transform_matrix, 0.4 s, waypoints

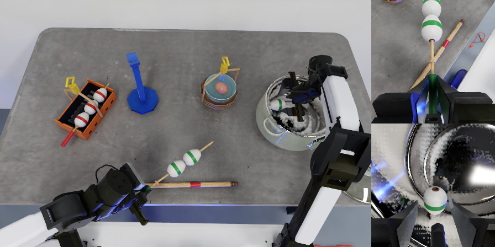R 469 -345 85, 23 25 -94, -96 -9 -26, 52. L 151 96 132, 37 -49 -79, -80 -60 0, 13. Camera -6 -1 852, 45 -1 -89, 1 -100 2
right matrix: 0.147 -0.961 0.233 0.469 -0.963 -0.086 0.254 -0.345 -0.224 -0.262 -0.939 0.085; gripper: 0.052
left matrix: 0.475 -0.797 0.374 0.151 -0.625 -0.605 -0.494 0.096 0.619 0.001 -0.785 0.132; gripper: 0.013

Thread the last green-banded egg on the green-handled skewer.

right matrix: 0.148 -0.962 0.228 0.471 -0.964 -0.089 0.252 -0.342 -0.223 -0.257 -0.940 0.075; gripper: 0.051
left matrix: 0.475 -0.796 0.374 0.151 -0.625 -0.605 -0.493 0.096 0.619 0.001 -0.786 0.132; gripper: 0.000
